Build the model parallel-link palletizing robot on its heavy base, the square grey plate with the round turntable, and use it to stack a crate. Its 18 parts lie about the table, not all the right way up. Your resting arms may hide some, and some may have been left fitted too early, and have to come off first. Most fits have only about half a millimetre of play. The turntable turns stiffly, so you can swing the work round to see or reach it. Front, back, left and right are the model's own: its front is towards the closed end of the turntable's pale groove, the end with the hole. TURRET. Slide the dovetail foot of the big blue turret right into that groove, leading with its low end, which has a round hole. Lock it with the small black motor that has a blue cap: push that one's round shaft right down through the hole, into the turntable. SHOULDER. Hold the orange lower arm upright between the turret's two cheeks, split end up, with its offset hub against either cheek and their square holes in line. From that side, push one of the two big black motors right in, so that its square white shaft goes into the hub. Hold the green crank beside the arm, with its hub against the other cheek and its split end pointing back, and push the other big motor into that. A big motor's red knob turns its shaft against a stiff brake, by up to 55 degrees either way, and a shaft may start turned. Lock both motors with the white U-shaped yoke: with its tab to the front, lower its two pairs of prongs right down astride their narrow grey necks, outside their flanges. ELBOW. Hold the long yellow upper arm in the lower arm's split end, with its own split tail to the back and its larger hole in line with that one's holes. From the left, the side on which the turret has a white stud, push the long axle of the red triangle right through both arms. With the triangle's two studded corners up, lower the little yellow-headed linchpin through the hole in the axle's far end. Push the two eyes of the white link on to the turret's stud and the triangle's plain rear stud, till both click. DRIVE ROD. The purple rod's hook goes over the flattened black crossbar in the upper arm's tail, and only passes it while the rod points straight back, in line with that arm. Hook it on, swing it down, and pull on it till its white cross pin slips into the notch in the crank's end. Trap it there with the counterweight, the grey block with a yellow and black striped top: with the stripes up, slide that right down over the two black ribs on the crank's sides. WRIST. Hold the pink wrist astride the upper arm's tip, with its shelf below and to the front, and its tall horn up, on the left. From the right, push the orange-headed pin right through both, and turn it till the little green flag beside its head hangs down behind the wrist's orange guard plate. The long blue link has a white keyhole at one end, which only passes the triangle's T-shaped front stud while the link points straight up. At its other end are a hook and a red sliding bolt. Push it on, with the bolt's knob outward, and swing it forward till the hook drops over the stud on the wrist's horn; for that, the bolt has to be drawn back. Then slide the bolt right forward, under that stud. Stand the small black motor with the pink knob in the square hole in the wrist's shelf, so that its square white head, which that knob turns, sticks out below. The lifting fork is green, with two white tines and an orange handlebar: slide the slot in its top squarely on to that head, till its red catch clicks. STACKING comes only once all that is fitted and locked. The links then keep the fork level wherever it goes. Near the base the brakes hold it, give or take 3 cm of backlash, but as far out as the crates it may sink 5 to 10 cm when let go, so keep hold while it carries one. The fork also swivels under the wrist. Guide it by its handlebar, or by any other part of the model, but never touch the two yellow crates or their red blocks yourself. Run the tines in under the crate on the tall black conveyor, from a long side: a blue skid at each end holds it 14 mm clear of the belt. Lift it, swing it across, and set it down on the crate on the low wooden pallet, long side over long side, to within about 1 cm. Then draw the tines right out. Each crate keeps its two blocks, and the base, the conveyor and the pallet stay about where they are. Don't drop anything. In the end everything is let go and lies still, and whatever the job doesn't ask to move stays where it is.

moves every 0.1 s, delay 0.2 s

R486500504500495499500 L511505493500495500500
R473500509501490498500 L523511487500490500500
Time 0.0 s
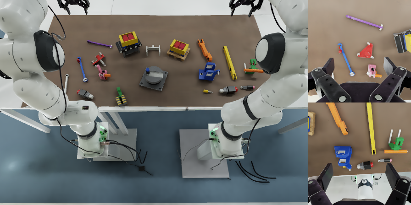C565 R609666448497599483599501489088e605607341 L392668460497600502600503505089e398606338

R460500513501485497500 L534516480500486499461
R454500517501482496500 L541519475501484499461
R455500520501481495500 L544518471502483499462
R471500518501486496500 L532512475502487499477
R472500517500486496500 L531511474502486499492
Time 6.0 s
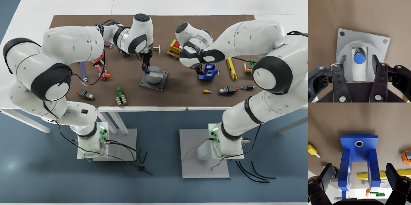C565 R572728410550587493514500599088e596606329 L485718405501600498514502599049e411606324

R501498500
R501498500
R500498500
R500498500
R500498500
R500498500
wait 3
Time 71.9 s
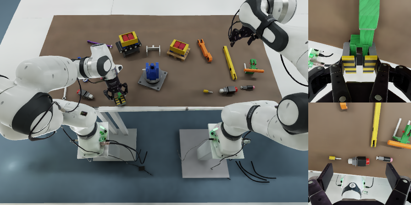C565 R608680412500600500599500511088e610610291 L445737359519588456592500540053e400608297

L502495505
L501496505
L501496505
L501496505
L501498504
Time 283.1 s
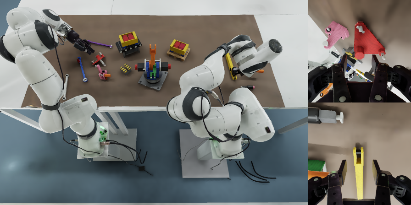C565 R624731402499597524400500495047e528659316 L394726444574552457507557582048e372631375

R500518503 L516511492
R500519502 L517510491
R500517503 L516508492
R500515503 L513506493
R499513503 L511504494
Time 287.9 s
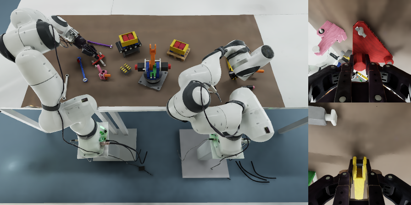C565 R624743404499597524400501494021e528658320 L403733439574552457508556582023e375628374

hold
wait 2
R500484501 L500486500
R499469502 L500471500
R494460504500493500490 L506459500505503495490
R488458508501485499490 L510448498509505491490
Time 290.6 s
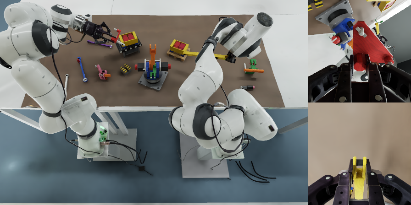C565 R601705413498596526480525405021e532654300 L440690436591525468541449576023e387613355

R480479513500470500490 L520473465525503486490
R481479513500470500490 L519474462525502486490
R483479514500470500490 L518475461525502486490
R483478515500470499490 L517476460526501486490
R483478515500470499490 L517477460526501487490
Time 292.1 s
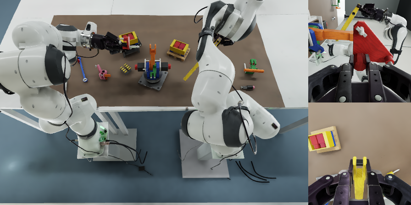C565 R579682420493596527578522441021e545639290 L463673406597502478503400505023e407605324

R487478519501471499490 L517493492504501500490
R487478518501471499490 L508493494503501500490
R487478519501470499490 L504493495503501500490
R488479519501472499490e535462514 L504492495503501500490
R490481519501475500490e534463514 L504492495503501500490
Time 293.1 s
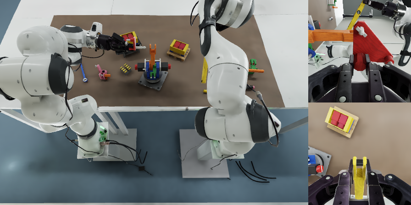C565 R566668424490596527599511498021e555628290 L470670403597503477503400500023e410605318

R500492516499488502490
R500491515499488502490
R500492515499489502490
R502495514499492503490
R504497513498495504490
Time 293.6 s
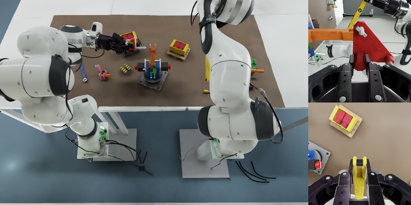C565 R564666426489596527599508510021e557627291 L471670402597503477503400500023e410606317

R506498513498496504490
R507499513498497504490
R507499513498497504490
R507499513498497504490
R506500512498498504490
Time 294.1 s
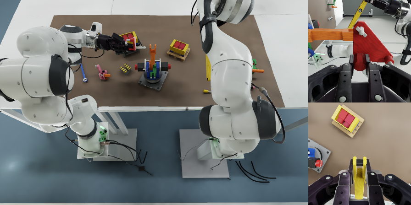C565 R564665426489596527599508514021e558625291 L470670402597503477503400500023e410606317

R505502509498498504490
R503504506497499503490
R501505503498499502490
R499504501
R499502499
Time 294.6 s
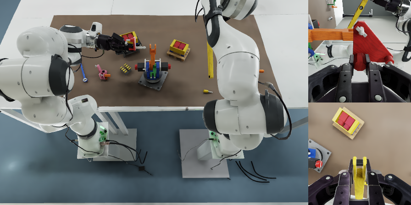C565 R566664429485596525598511516021e561622294 L470670402597503477503400500023e410606317

R499500498
R500499498
R501499498
R502500498
R502500498
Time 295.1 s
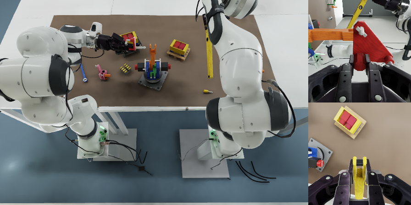C565 R565665429484596524598512517021e563621295 L470670402597502477502400500023e410606317

R502500498
R502500498
R502500498
R502501498
R503501499
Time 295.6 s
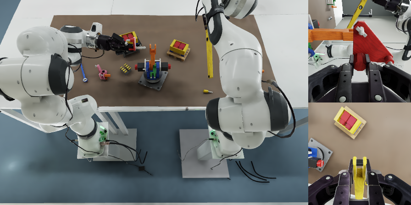C565 R565665429484596524598512517021e563621295 L470670402597502477502400500023e410605317

R503502499
R503502499
R502502500
hold
R494495503501493499490
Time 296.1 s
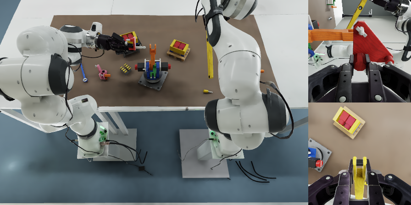C565 R565665429485596525598511517021e562621294 L470670403597502477502400500023e410605317

R488488505502485497490
R482483506503477495490
R477479507504472495490
R472479505503470495490
R470480504502469496490
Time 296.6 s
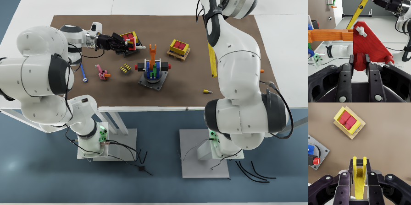C565 R564662429486595526596506528021e562622294 L470670403597502477502400500023e410605317

R469482503502468496490
R468484502501468497490
R468487499500468497490
R468488497500468497490
R469490495501468497490e533480507
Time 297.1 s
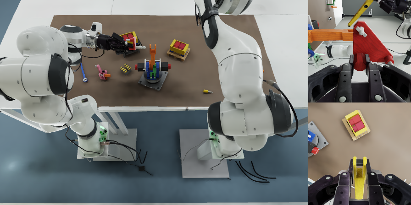C565 R556656429487595529581494558021e565621292 L470670403597502477502400500023e410605318

R469492492501468497490e533481505
R470494490501468497490
R470495491502468497490
R471497491502468497490
R471499491502468496490
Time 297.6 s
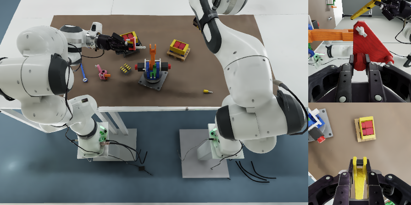C565 R546653424485595527556485582021e570619290 L470670403597502477502400500023e410605318

R472500490503468496490
R472501490503468496490
R473501490503468496490
R474503489503469496490
R474504489503469496490
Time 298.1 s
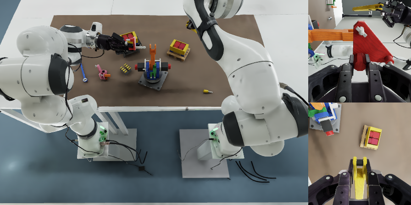C565 R537652418483595527522477595021e574619286 L470670403597502477502400500023e410605318

R473504489503469496490
R473504488503469496490
R473504488504469496490e529486508
R473504488504469495490e529486509
R473505488503469495490
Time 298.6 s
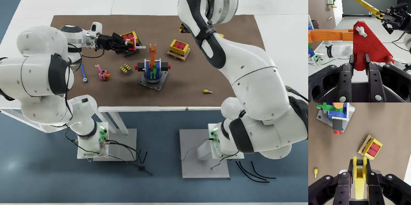C565 R529652412481594527487470595021e578618283 L470670403597502477502400500023e410605318

R472505488503469495490
R472505489503469496490
R472505490503469496490
R472505489504469495490
R472505489504469495490
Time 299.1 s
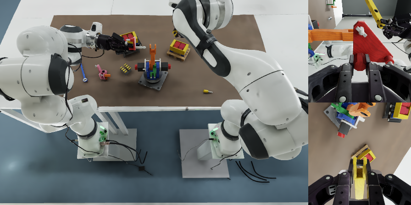C565 R521652406480594528453466582021e584617281 L470670403597502477502400500023e410605318

R471505488504469495490
R471506488504469495490
R470506488504469494490
R470506488504469494490
R469506488504469494490
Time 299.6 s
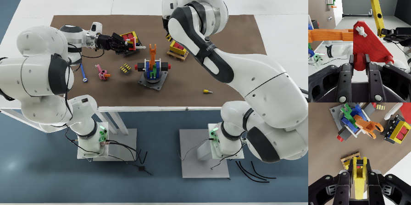C565 R513652399478593528426465558021e589617280 L470670403597502477502400500023e410605318

R468506488505469494490
R467506488505469494490e517485525
R467507488505469494490e516485526
R466509488504470495490
R468513489502475496490
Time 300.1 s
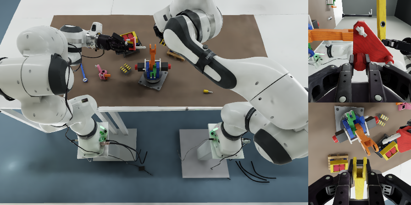C565 R506653393477593528409469526021e593616281 L470670403597502477502400500023e410605318

R472515492501480497490
R477515496500486498490
R481517499499490499490
R485517500499493499490
R487517501498494500490
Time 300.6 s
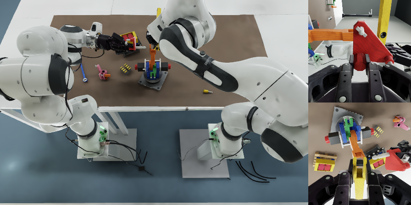C565 R499655389475593527404473504021e596614283 L470670403597502477502400500023e410605318

R487517501498495500490
R487517500498495500490
R487517500498495500490
R487515500498495500490
R487512500498495500490
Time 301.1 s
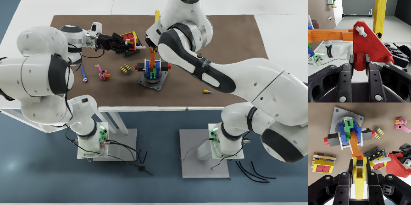C565 R498659389475593527404473502021e596614283 L470670403597502477502400500023e410605318

R487509500498495501490
R487507500498495501490
R487507500498495501490
R488507500498495501490
R489507500497496501490
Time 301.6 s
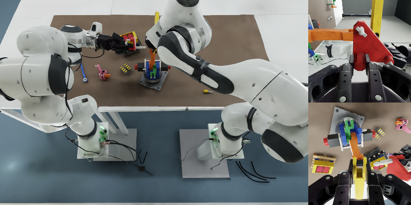C565 R498661389475593528404474502021e596614283 L470670403597502477502400500023e410605318

R492505501498497500490
R496502501
R499498501
R500495500
R501494500
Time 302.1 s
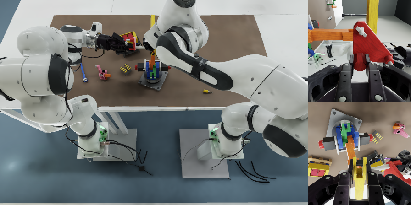C565 R494664389474593525404473498021e596612286 L470670403597502477502400500023e410605318

R501496499
R502498499
R503500499
R503501499
R503501499
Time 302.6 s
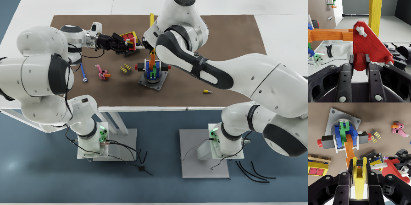C565 R494662389473593525404473498021e596612287 L470670403597502477502400500023e410605318

R502500499
hold
hold
hold
hold
